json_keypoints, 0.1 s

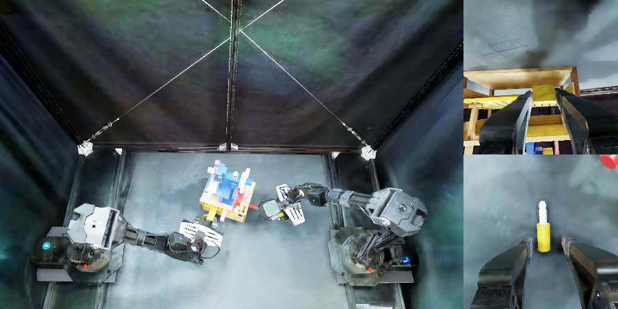R 157 -203 17, -7 24 -97, 92 38 3, 33. L 125 64 49, 67 -22 -71, 31 95 0, 24. Camera -214 21 1231, 45 -3 -89, 0 -100 3
{"right": {"points": [165.3, -232.3, 133.5, 132.4, -213.1, 16.6, 181.1, -193.0, 18.1]}, "left": {"points": [44.4, 89.9, 134.3, 131.3, 84.9, 48.8, 117.9, 43.1, 48.9]}}

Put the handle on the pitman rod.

{"right": {"points": [163.0, -235.6, 131.5, 129.5, -217.5, 14.6, 178.9, -196.5, 16.0]}, "left": {"points": [44.3, 89.8, 134.5, 129.6, 79.3, 49.1, 119.6, 48.3, 49.2]}}
